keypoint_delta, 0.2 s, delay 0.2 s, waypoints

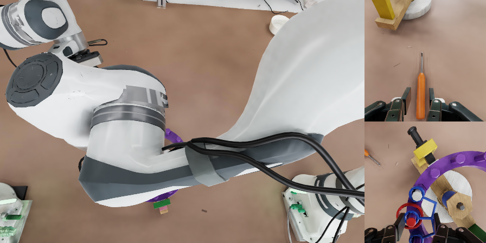R -111 534 128, 10 99 4, 94 -8 -33, 49. L -240 645 357, 29 82 -50, -86 0 -50, 32. Camera 706, 10 92 39, 99 -10 0

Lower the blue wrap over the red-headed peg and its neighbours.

R500499499483502508519499495 L500501501500499499500499499
